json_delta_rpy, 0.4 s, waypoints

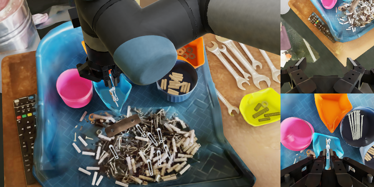R 466 47 97, 0 0 -100, 18 -98 0, 6. L 335 277 305, 0 0 -100, -66 -75 0, 85. Camera 84 58 742, 46 -9 -88, -19 -98 0

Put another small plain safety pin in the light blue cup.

{"right": {"position": {"x": -0.7, "y": -0.2, "z": -13.5}, "rotation": {"roll": -0.1, "pitch": 0.2, "yaw": -0.1}, "grip": 0.00}}
